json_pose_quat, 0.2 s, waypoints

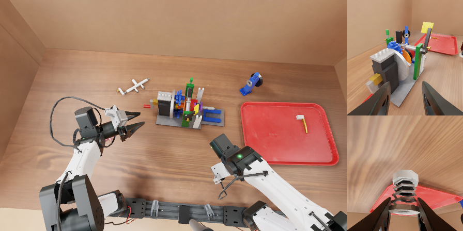R 199 -201 94, 27 -38 -88, 85 52 3, 33. L 310 195 181, 50 -86 -13, -87 -50 2, 41. Camera 36 57 868, 40 1 -92, 7 -100 2
{"right": {"position": [0.199, -0.201, 0.094], "rotation": [0.217, 0.479, 0.844, -0.103], "gripper": 0.033}, "left": {"position": [0.310, 0.195, 0.181], "rotation": [0.334, 0.655, -0.371, 0.567], "gripper": 0.041}}

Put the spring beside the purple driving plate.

{"right": {"position": [0.227, -0.193, 0.101], "rotation": [0.150, 0.489, 0.859, -0.012], "gripper": 0.018}, "left": {"position": [0.309, 0.194, 0.182], "rotation": [0.333, 0.655, -0.371, 0.568]}}
